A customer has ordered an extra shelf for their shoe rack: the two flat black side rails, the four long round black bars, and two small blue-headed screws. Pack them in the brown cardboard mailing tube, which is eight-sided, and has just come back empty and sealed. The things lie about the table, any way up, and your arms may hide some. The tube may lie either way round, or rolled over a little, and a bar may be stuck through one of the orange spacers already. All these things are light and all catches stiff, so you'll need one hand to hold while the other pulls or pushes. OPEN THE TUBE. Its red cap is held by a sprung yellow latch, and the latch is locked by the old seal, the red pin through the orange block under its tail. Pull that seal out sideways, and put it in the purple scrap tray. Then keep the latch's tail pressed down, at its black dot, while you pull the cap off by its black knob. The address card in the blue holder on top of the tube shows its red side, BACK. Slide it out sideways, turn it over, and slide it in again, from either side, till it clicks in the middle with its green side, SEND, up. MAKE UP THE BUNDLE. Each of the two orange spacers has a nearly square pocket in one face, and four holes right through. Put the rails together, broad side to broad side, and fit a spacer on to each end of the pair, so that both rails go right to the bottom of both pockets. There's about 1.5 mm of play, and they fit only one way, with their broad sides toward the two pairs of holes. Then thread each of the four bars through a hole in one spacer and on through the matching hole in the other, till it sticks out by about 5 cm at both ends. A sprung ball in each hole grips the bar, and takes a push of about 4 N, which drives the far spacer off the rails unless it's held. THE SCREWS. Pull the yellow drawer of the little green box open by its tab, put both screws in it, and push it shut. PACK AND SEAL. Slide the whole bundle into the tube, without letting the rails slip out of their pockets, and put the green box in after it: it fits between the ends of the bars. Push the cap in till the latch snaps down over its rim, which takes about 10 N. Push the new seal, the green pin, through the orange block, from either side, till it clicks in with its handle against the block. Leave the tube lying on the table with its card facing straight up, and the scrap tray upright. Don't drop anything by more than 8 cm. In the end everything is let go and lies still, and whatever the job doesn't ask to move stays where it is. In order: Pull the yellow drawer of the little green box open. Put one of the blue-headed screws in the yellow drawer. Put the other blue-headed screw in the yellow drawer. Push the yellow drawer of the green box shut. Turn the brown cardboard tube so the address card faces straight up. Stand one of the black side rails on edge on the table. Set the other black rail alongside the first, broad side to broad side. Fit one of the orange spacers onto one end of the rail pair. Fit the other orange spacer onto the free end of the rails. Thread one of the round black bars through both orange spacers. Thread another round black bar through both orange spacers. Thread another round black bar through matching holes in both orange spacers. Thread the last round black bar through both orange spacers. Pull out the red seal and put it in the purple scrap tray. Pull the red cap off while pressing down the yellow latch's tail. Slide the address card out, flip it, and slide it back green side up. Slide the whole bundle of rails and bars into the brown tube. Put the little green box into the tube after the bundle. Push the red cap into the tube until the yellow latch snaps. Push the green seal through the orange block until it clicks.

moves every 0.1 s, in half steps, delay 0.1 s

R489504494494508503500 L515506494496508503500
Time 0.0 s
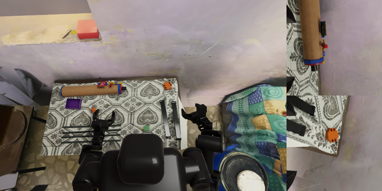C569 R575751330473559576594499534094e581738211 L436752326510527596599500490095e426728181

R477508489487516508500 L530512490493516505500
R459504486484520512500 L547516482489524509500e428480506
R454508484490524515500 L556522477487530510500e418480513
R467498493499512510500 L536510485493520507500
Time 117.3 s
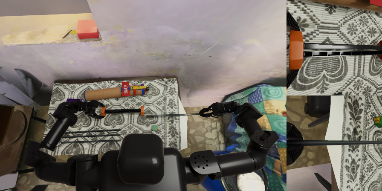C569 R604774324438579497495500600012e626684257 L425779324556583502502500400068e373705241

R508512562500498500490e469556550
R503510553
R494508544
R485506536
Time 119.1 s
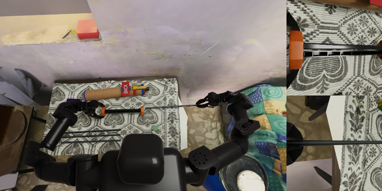C569 R601778339438578496493500600012e618694271 L425779324556583502502500400068e373705241

hold
L512500502
L522500501
L530498502
L532498500
L530498502
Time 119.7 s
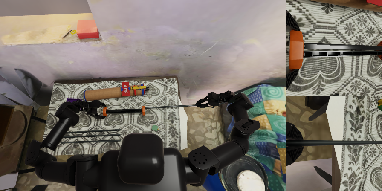C569 R601778339438578496494500600012e618694271 L430779324556583502503500400068e374706242

L526500501
L522500501
L514500500
L514498502
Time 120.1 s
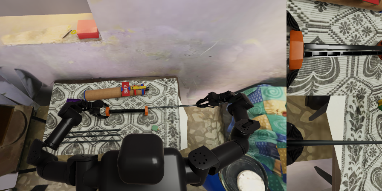C569 R602778339438579496494500600012e618694271 L433779324556583502503500400068e375707242

L518498502
L522498501
L520500499
L514500500
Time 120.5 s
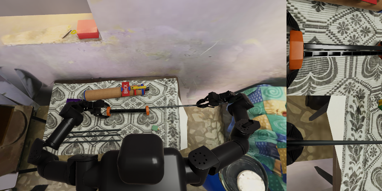C569 R602778339438579496494500600012e618694271 L435779324555583502503500400068e375708243

L510498499
L506498501
L506498501
L506498501
L506500499
L506500499
L506500499
L506500499
L506500499
L504500499
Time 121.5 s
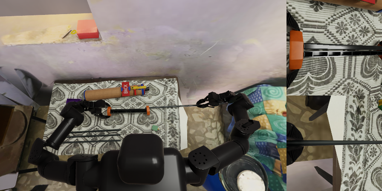C569 R602778339438579496494500600012e619694271 L436779324556583502503500400068e375708243

hold
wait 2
R478500497
R458500494
R447498491
